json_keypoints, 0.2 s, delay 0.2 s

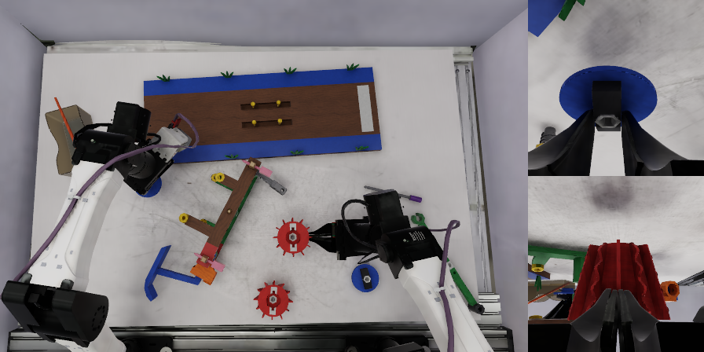R 273 -128 90, -1 49 -87, -100 -2 0, 3. L 397 263 71, 0 -1 -100, -65 -76 0, 17. Camera 310 -6 841, 13 -1 -99, 0 -100 1
{"right": {"points": [274.5, -187.2, 194.8, 284.5, -127.9, 90.4, 262.0, -128.3, 90.4]}, "left": {"points": [396.5, 263.4, 191.4, 385.1, 248.6, 71.4, 408.9, 276.4, 71.3]}}

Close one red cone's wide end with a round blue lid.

{"right": {"points": [268.2, -141.8, 220.1, 275.4, -101.2, 106.9, 256.9, -108.6, 104.9]}, "left": {"points": [396.2, 263.3, 191.4, 390.5, 255.0, 71.4, 403.6, 270.1, 71.4]}}
